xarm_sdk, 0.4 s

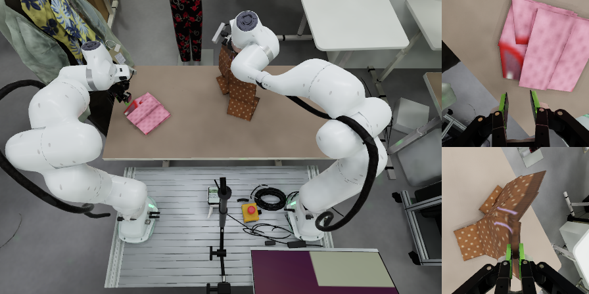R 589 -84 289, 46 -1 -89, 78 -47 41, 12. L 471 479 119, 1 0 -100, -46 -89 0, 39. Camera -258 16 1129, 43 -1 -90, -1 -100 1
right.set_servo_cartesian([588.7, -83.9, 288.6, 155.3, -12.3, 64.4])
right.set_gripper_position(113)
left.set_servo_cartesian([471.0, 478.7, 118.9, -180.0, -0.4, -27.2])
left.set_gripper_position(380)

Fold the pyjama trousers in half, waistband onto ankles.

right.set_servo_cartesian([638.4, -94.6, 374.2, 142.6, -18.3, 70.5])
right.set_gripper_position(0)
left.set_servo_cartesian([471.1, 478.6, 118.7, -180.0, -0.3, -27.2])
left.set_gripper_position(381)
